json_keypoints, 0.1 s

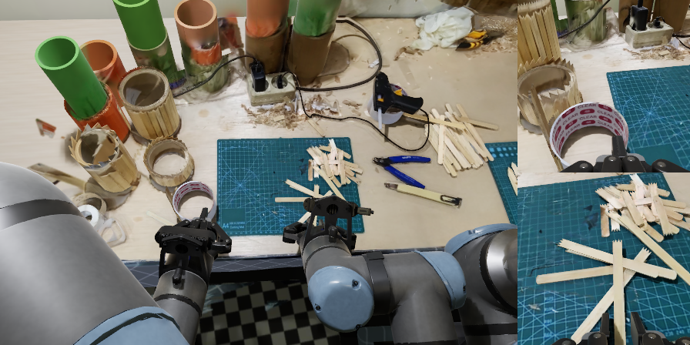R 276 -149 18, 54 -9 -84, -16 -99 0, 22. L 293 69 61, 83 -13 -54, -16 -99 0, 0. Camera 76 -4 767, 39 -5 -92, -5 -100 3
{"right": {"points": [210.9, -138.4, 118.4, 278.9, -128.7, 17.7, 272.2, -170.0, 17.9]}, "left": {"points": [193.3, 85.4, 125.9, 291.4, 59.6, 61.0, 294.5, 79.4, 61.0]}}

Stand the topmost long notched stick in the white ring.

{"right": {"points": [209.6, -137.6, 118.9, 276.0, -138.5, 18.4, 272.8, -158.3, 18.5]}, "left": {"points": [193.2, 85.4, 126.0, 291.2, 59.6, 61.1, 294.4, 79.4, 61.0]}}
